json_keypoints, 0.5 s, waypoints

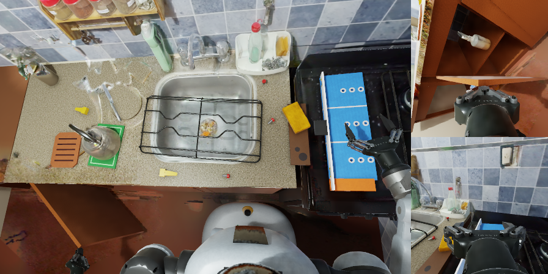R 422 -345 574, 94 24 -26, 25 -97 1, 102. L -41 736 266, 63 46 -63, -41 -49 -77, 0. Camera 148 7 1363, 26 16 -95, 3 -99 -16
{"right": {"points": [309.3, -373.3, 604.9, 406.7, -285.9, 573.6, 436.7, -404.0, 574.4]}, "left": {"points": [-117.0, 680.9, 341.5, -45.4, 730.6, 258.4, -37.3, 740.5, 273.8]}}

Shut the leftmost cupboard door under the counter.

{"left": {"points": [-57.9, 644.0, 334.5, 27.2, 682.3, 258.4, 33.6, 693.6, 273.9]}}
